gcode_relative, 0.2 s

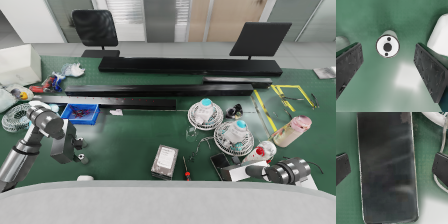R 349 -305 51, 40 11 -91, 26 -97 0, 94. L 390 433 99, 0 0 -100, -97 -25 0, 56. Base. Head 0 52. Camera 59 2 835, 63 0 -77, 1 -100 1

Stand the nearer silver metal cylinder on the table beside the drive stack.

T1 G91 G1 X0.0 Y0.0 Z0.0 A0.0 B0.0 C0.0 S93.3
T2 G91 G1 X-0.2 Y0.3 Z-6.4 A0.0 B0.2 C0.0 S56.8
